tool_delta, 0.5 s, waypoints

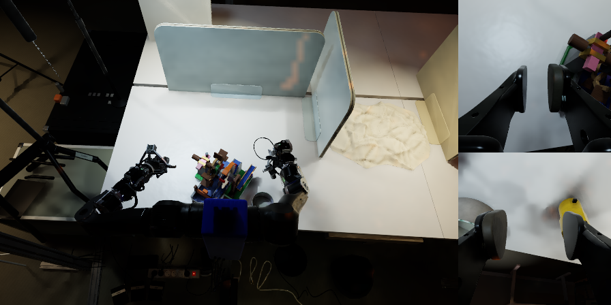R 247 1188 534, 7 98 -18, 93 0 37, 56. L -264 1039 530, 21 72 66, 98 -17 -13, 21. Camera 1278, 1 88 48, 100 -1 0

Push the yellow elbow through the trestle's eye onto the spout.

R460555513491494459501 L500500500500500500501
